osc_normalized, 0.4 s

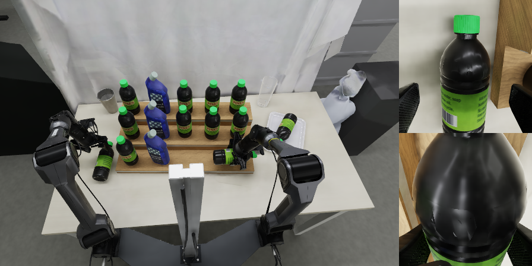R 297 -195 98, 12 35 -93, -99 -3 -14, 65. L 373 396 98, 0 -20 -98, -8 -98 20, 87. Camera -159 -22 976, 56 -4 -83, -6 -100 0

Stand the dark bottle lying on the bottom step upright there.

[-0.003, -0.004, -0.006, 0.000, 0.009, -0.004, 0.23, 0.000, 0.000, 0.000, 0.000, 0.000, 0.000, -0.77]
